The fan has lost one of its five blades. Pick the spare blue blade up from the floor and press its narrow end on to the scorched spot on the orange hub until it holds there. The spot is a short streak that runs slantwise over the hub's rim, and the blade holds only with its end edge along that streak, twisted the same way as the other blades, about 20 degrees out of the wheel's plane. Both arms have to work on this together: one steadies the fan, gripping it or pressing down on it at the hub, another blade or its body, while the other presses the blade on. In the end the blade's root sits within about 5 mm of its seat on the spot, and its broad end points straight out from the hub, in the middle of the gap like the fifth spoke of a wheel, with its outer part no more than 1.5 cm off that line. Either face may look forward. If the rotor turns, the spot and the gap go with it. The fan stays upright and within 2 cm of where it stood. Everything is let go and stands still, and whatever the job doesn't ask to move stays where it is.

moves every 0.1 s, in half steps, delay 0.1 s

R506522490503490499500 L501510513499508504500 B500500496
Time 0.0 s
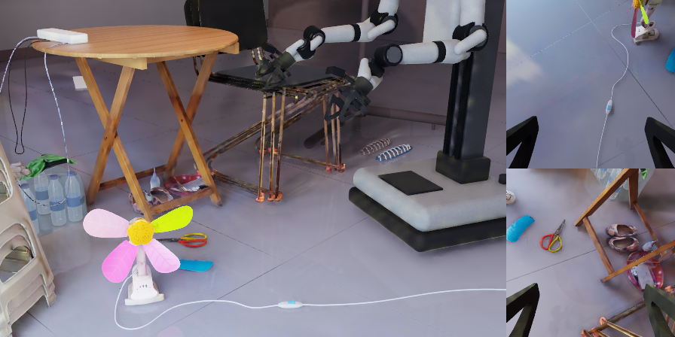C520 R506616788425564485463478590089e620564821 L556614655435564460467524591089e663564707

R514548482506482496500 L503518525499516508500
R522572476509476493500 L507532537498522510500
R521574478511474494500 L511538539496522509500
R518560481508476495500 L508530533497520507500
R514552482508476495500 L511532532497520507500
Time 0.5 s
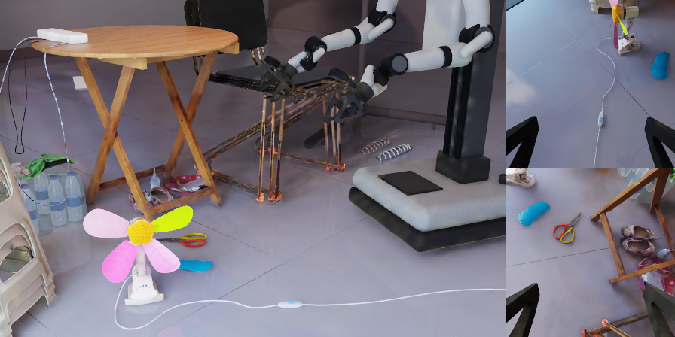C520 R510628781430567475447475581089e618563821 L555618662424557468478524595089e668565708

R514556480512472496500 L508532535496522509500
R515552484510478495500 L509532531498518506500
R517554483508478495500 L509532531498518506500
R521562474508470495500 L506528534496522509500
R517544472506476496500 L508528529500518506500
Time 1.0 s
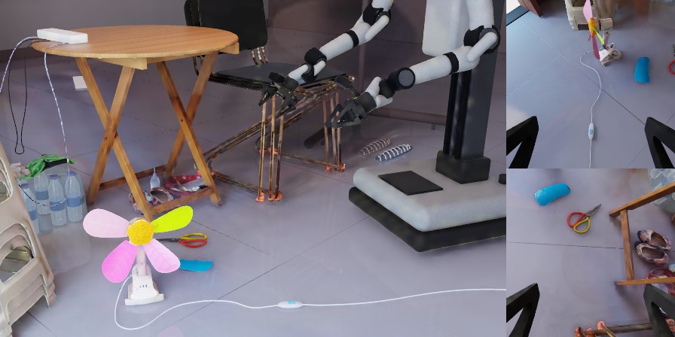C520 R513642778438571467430470565089e612559818 L555623671415548480492526596089e672566708

R519544473507478494500 L512532530500518506500
R519552467508470495500 L506528534496522511500
R517540472505480493500 L507524526498516506500
R524538460505478493500 L504524527498516506500
R524548449506468496500 L496518537497522514500
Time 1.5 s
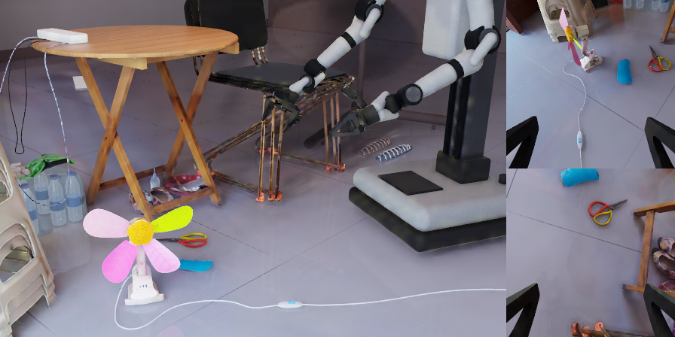C520 R518653774449577461417468546089e603555807 L558631679410543492504527596089e673567708

R521546474504480495500 L501524526497516507500
R525558484507480494500 L507532522498516506500
R531566480511470494500 L508534535497522507500
R534574474512466492500 L509544542496524509500
R537576465510464491500 L509546542496524511500
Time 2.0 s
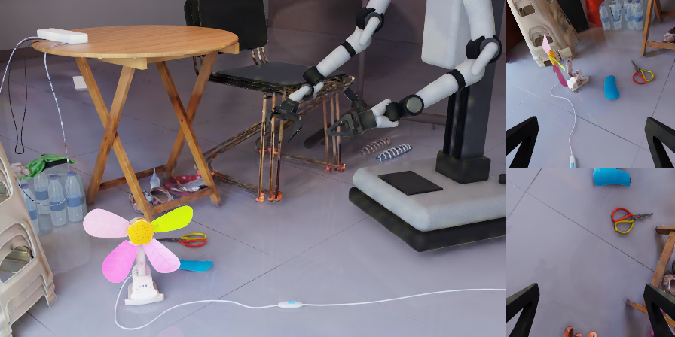C520 R522664769462582457408468521089e604563803 L557634687406533506517531594089e674574707

R535572466509464493500 L507544542496524511500
R531570476511464494500 L509546538496524509500
R532568478513466494500 L510546536496524509500
R517546485506480496500 L507534520496514505500
R514544486506478496500 L505532521496514505500
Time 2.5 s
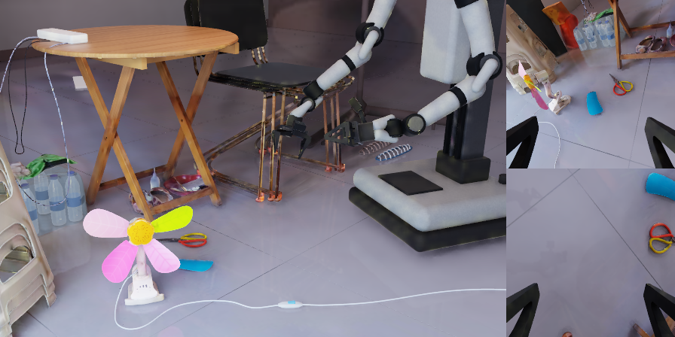C520 R531679763479588457404473490089e604575801 L558641698406524523531536588089e675586706

R520550486510470495500 L504528527496520509500
R527560487513464494500 L505536536496524509500
R530564484514464492500 L504542534495522509500
R531562480514464492500 L504540534494522510500
R528558477511464494500 L504538534496522509500
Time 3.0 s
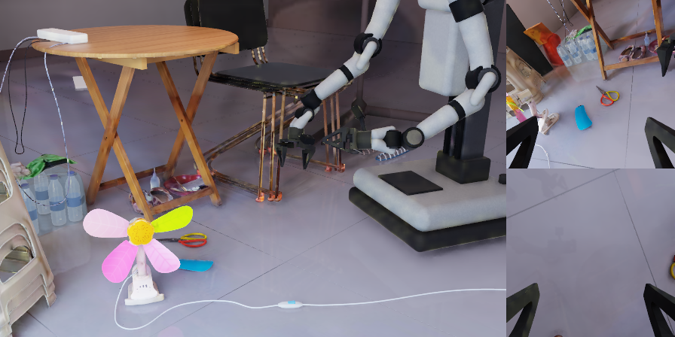C520 R537690761494593464411479460089e603584800 L559647706409517538542541581089e675596705

R529556481513466494500 L504536534496520509500
R515540489507480494500 L502526518498512506500
R518540488507478494500 L502528516496514505500
R523544490511470494500 L504526523495518509500
R521538495508478495500 L502522518497512507500
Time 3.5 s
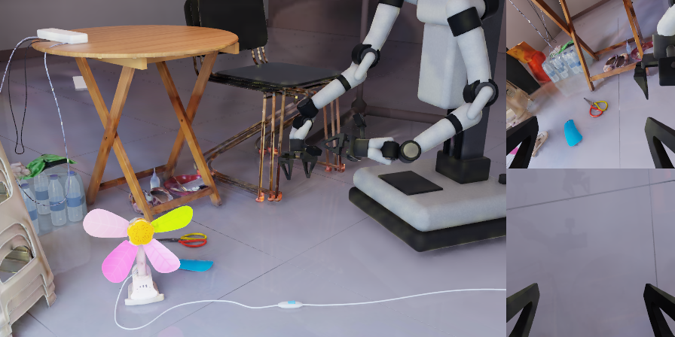C520 R541698757506596472423487438089e601594798 L560652713414512550549546573089e674606703

R519538495508482495500 L503524514499510504500
R524538494508478495500 L504522519498514506500
R524536492508478495500 L503520520497514507500
R516528498506488496500 L499514508497508503500
R513524499505490498500 L502514507497506501500
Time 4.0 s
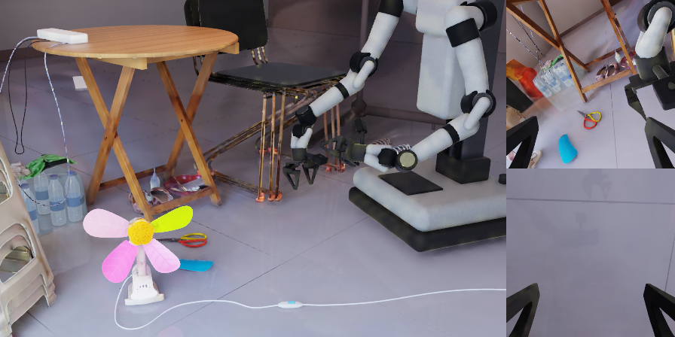C520 R546705756513597480435493425089e600600797 L560656718419508558553550568089e673614702

R514520497505488498500 L501510509499508504500
R517520496506488496500 L502512507499508504500
R515520499506490496500 L502512507497506501500
R515518495503488497500 L500510511499506502500
R516518493503488497500 L500508511499506504500
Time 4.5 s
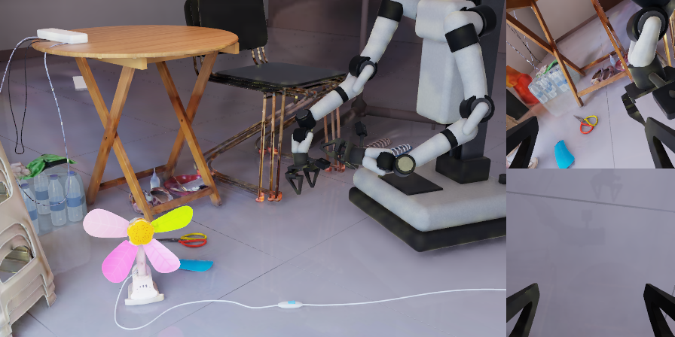C520 R548709756516598485442497419089e599604796 L561658721422507562555552565089e672618702

R512516496505492498500 L502508505499506502500
R509512499 L501506503
R508506495
R508504497
R507504498
